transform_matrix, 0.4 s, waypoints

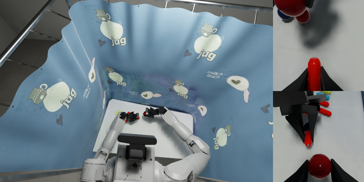R 515 -68 101, 0 76 -65, 100 2 3, 33. L 487 5 34, 16 -73 -66, -99 -14 -9, 17. Camera 53 12 1400, 49 2 -87, 9 -100 2
right matrix: -0.035 0.999 0.001 0.515 0.645 0.022 0.764 -0.068 0.764 0.027 -0.645 0.101; gripper: 0.033
left matrix: 0.030 -0.986 0.161 0.487 -0.668 -0.140 -0.731 0.005 0.744 -0.085 -0.663 0.034; gripper: 0.017

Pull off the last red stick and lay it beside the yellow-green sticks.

right matrix: 0.173 0.960 0.221 0.518 0.617 -0.281 0.735 -0.073 0.768 0.009 -0.641 0.102; gripper: 0.027
left matrix: 0.038 -0.988 0.149 0.487 -0.671 -0.136 -0.729 -0.006 0.741 -0.072 -0.668 0.024; gripper: 0.009
